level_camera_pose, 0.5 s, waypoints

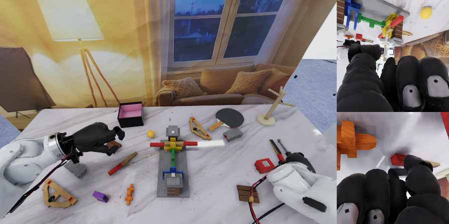R 496 597 290, 3 87 50, -100 -1 7, 23, tips -55 -114 189, -43 -145 199, -50 -116 104, -25 -109 113, -14 -106 107. L -177 421 286, 76 65 -4, 36 -38 85, 19, tips -18 124 206, -7 139 204, -23 116 122, -2 109 119, 11 106 112. Camera 619, -1 69 72, 100 2 0
R624649323503587550400499507023t500500500i500500500m500500500r500500500l500500500 L456605322576565496536462585019t500500500i500500500m500500500r500500500l500500500

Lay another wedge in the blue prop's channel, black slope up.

R624652324503587550400500507025t501499500 L456605322576565496536462585022t501501500
